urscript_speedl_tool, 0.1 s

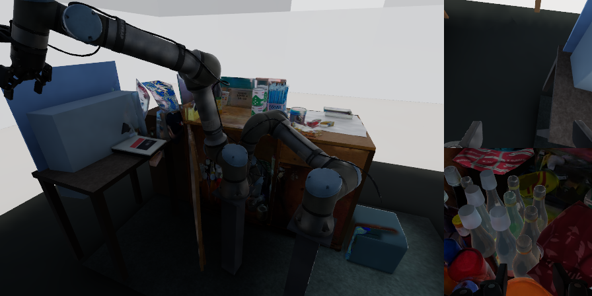R 116 875 1378, -19 67 72, 98 4 22, 50. L -623 156 680, -51 86 7, 18 3 98, 88. Camera 1201, 0 45 89, 100 0 0

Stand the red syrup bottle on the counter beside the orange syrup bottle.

speedl(in_tool([-0.015, -0.030, 0.103, -0.18, 0.08, 0.03]), a=5) # right
rq_move(109) # right
speedl(in_tool([0.000, 0.000, 0.000, 0.00, 0.00, 0.00]), a=5) # left
rq_move(0) # left
